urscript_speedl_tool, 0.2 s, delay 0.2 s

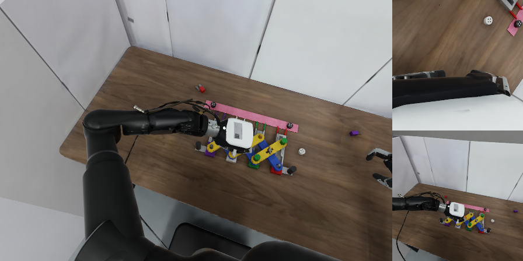R 536 670 207, -25 94 25, -26 -31 91, 39, tips -48 129 170, -44 184 167, -39 122 101, -55 121 97, -76 122 92. L 133 730 286, 4 100 -1, 96 -4 -28, 8, tips 26 143 171, 25 167 171, 27 120 107, 46 120 106, 67 124 106. Camera 807, 0 90 44, 100 0 0

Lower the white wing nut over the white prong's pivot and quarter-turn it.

speedl(in_tool([0.000, 0.000, 0.000, 0.00, 0.00, 0.00]), a=5) # right
rq_move(136) # right
set_thumb([0.000, 0.000, 0.000]) # right
set_index([0.000, 0.000, 0.000]) # right
set_middle([0.000, 0.000, 0.000]) # right
set_ring([0.000, 0.000, 0.000]) # right
set_little([0.000, 0.000, 0.000]) # right
speedl(in_tool([-0.008, 0.001, 0.022, 0.00, 0.00, 0.00]), a=5) # left
rq_move(255) # left
set_thumb([0.000, 0.000, 0.000]) # left
set_index([0.000, 0.000, 0.000]) # left
set_middle([0.000, 0.000, 0.000]) # left
set_ring([0.000, 0.000, 0.000]) # left
set_little([0.000, 0.000, 0.000]) # left
